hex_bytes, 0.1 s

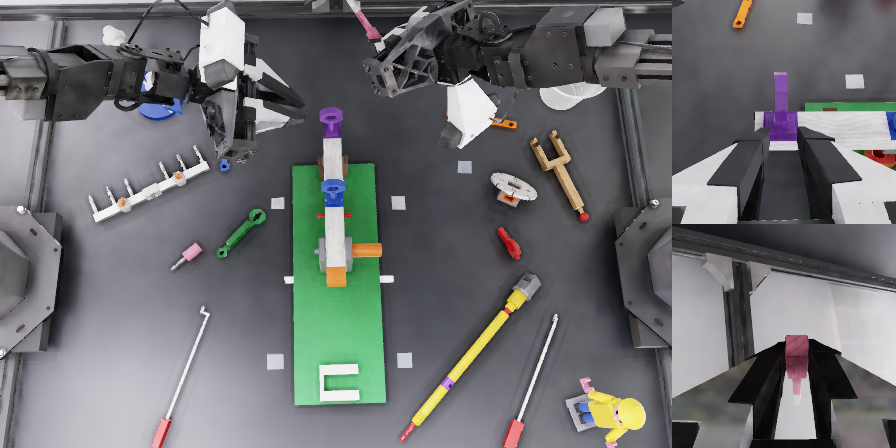R 47 665 445, -56 64 53, -74 -10 -67, 10. L -61 674 347, 87 49 3, 3 0 -100, 16. Camera 800, -1 96 29, 100 1 0

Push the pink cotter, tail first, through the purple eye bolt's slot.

8108477E176E810752FFF800800800800800800B7E
